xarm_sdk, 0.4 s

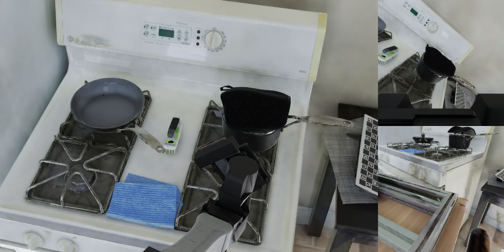R 433 -93 196, 97 4 -23, 17 -79 59, 38. Camera -349 -123 1141, 67 15 -73, 22 -98 0
arm.set_servo_cartesian([433.4, -93.2, 196.1, 111.7, -50.8, 75.3])
arm.set_gripper_position(436)

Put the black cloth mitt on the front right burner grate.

arm.set_servo_cartesian([474.3, -121.6, 180.6, 94.0, -35.2, 99.9])
arm.set_gripper_position(440)
